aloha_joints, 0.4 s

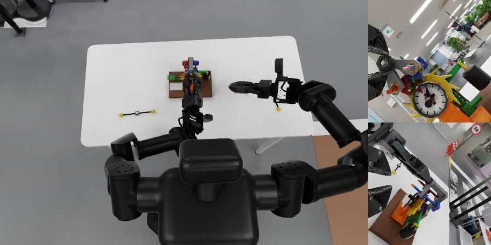R joints -38 -72 45 -105 -91 34 33, 456 -152 242, 28 89 -35, 67 -44 -59, 17. L joints -35 23 -82 -92 -129 51 -63, 535 23 209, 100 1 0, -1 76 -65, 25. Camera -24 57 1250, 30 0 -95, -2 -100 -1
[-0.610, 0.396, -1.433, -1.599, -2.252, 0.887, -1.099, 0.27, -0.667, -1.258, 0.783, -1.828, -1.585, 0.591, 0.578, 0.18]

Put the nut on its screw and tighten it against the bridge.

[-0.781, 0.520, -1.512, -1.779, -2.404, 0.206, -1.326, 0.00, -0.667, -1.258, 0.783, -1.828, -1.585, 0.591, 0.578, 0.18]
